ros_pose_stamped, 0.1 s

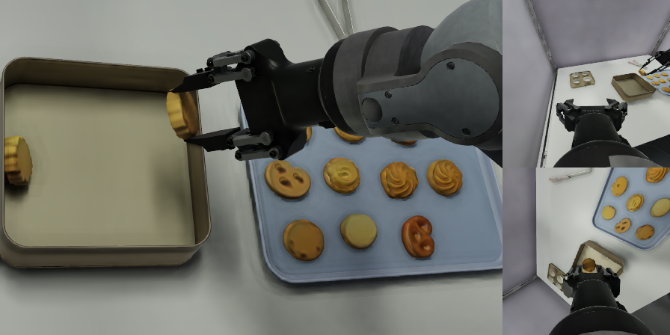R 445 -6 111, 29 41 -87, -83 -34 -44, 41. L 299 362 173, 79 -17 -59, -23 -97 -3, 102. Camera 152 197 702, 35 -37 -86, -14 -93 34
right_pose: {position: {x: 0.4452, y: -0.0061, z: 0.1112}, orientation: {x: -0.819, y: 0.512, z: -0.018, w: 0.259}}
right_gripper: {position: 0.0413}
left_pose: {position: {x: 0.2990, y: 0.3622, z: 0.1726}, orientation: {x: 0.884, y: -0.108, z: 0.453, w: 0.038}}
left_gripper: {position: 0.1018}

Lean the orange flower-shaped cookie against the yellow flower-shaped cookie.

right_pose: {position: {x: 0.4400, y: 0.0531, z: 0.1005}, orientation: {x: -0.787, y: 0.533, z: 0.026, w: 0.308}}
right_gripper: {position: 0.0386}
